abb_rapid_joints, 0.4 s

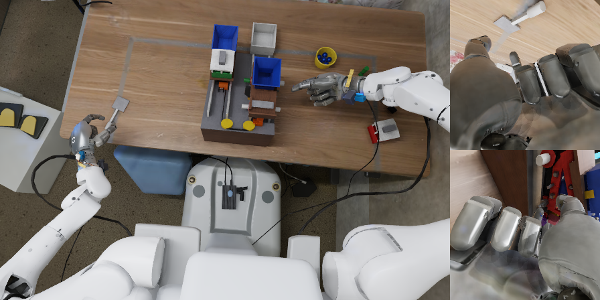R joints 65 -66 -147 -103 92 -24 22, 492 -151 202, -32 90 -29, -32 18 93, 26, tips -61 -143 236, -58 -178 236, -29 -143 139, -8 -144 134, 11 -149 126. L joints 132 59 -32 -128 -24 22 45, 360 480 103, 53 -25 -81, 42 91 -1, 35, tips -66 144 221, -65 189 222, -33 153 124, -12 156 120, 8 161 112. Camera 107 43 1037, 20 2 -98, 8 -100 0
T_ROB_R: MoveAbsJ [65.1,-65.7,-147.4,-103.1,92.0,-23.8,22.1], vmax, fine, tool0;
T_ROB_R: g_MoveTo 26.3;
T_ROB_R: Set_thumb [-60.7,-142.7,235.6];
T_ROB_R: Set_index [-57.7,-178.0,236.2];
T_ROB_R: Set_middle [-29.1,-142.9,139.1];
T_ROB_R: Set_ring [-8.3,-143.5,134.2];
T_ROB_R: Set_little [11.3,-148.8,126.0];
T_ROB_L: MoveAbsJ [132.5,59.1,-31.9,-127.5,-23.8,21.8,45.0], vmax, fine, tool0;
T_ROB_L: g_MoveTo 34.7;
T_ROB_L: Set_thumb [-66.3,144.4,221.0];
T_ROB_L: Set_index [-64.6,189.2,222.2];
T_ROB_L: Set_middle [-32.9,153.4,123.6];
T_ROB_L: Set_ring [-11.7,155.8,120.1];
T_ROB_L: Set_little [8.2,161.3,112.3];

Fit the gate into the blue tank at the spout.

T_ROB_R: g_MoveTo 28.3;
T_ROB_R: Set_thumb [-60.7,-142.9,235.5];
T_ROB_R: Set_index [-57.7,-177.8,236.2];
T_ROB_R: Set_little [11.3,-148.9,126.0];
T_ROB_L: MoveAbsJ [123.4,58.8,-27.0,-128.1,-26.8,36.1,47.6], vmax, fine, tool0;
T_ROB_L: g_MoveTo 37.4;
T_ROB_L: Set_index [-64.6,189.1,222.2];
T_ROB_L: Set_ring [-11.7,156.0,119.8];
